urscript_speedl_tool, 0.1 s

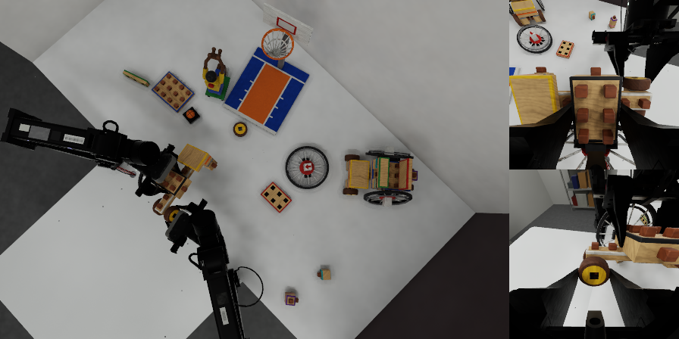R -241 1041 -28, -73 57 38, 52 9 85, 53. L -243 1025 71, 50 76 -42, -53 -11 -84, 63. Camera 1233, 0 99 11, 100 0 0

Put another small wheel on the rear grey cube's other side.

speedl(in_tool([0.001, 0.002, -0.004, -0.04, 0.02, 0.02]), a=5) # right
rq_move(69) # right
speedl(in_tool([0.004, 0.002, -0.001, 0.03, 0.05, -0.02]), a=5) # left
rq_move(191) # left
